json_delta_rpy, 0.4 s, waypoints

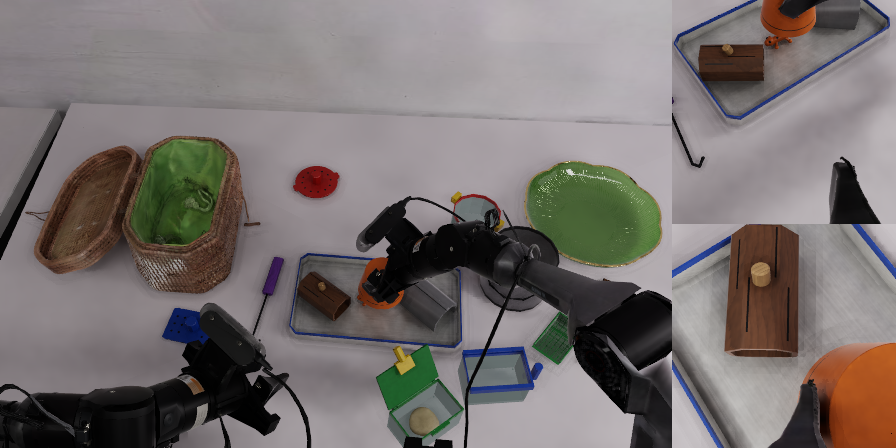R 370 16 89, 31 44 -84, 81 -58 0, 62. L 136 162 207, 59 -50 -64, -64 -77 1, 35. Camera -217 56 957, 62 4 -78, 6 -100 0

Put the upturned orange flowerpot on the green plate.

{"right": {"position": {"x": 33.5, "y": -63.7, "z": 82.4}, "rotation": {"roll": 0.2, "pitch": -0.2, "yaw": -13.3}, "grip": 0.21}, "left": {"grip": 0.34}}
